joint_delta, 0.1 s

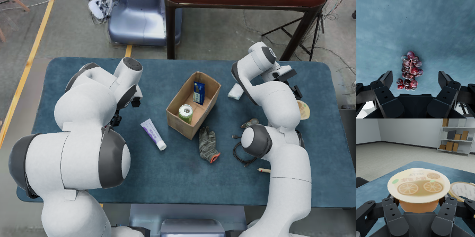R joints -8 84 22 -28 -65 47 92, 552 -452 96, -81 -52 -27, -55 83 4, 61. L joints 0 15 2 -128 31 126 1, 487 342 106, -21 42 -88, -92 -39 3, 76. Camera 31 53 1126, 41 0 -91, 3 -100 2

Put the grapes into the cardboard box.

R509507497528493482505460 L500513511500532514482500
